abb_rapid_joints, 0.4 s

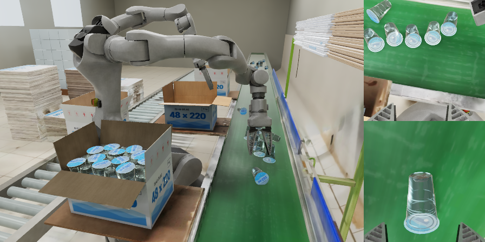R joints 9 -36 -123 -67 20 -63 73, 512 -424 125, -21 -31 -93, 82 -57 0, 74. L joints -31 25 101 -94 -154 56 47, 515 -80 372, 30 -27 -91, -68 -74 -1, 53. Camera -375 -1036 646, 56 76 -34, 81 -59 0
T_ROB_R: MoveAbsJ [9.0,-36.3,-122.7,-66.8,20.0,-62.8,73.1], vmax, fine, tool0;
T_ROB_R: g_MoveTo 73.9;
T_ROB_L: MoveAbsJ [-31.0,24.9,100.8,-93.8,-154.3,55.7,46.8], vmax, fine, tool0;
T_ROB_L: g_MoveTo 52.6;

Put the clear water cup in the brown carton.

T_ROB_R: MoveAbsJ [1.1,-36.2,-123.1,-60.8,26.6,-57.8,62.9], vmax, fine, tool0;
T_ROB_L: g_MoveTo 54.1;
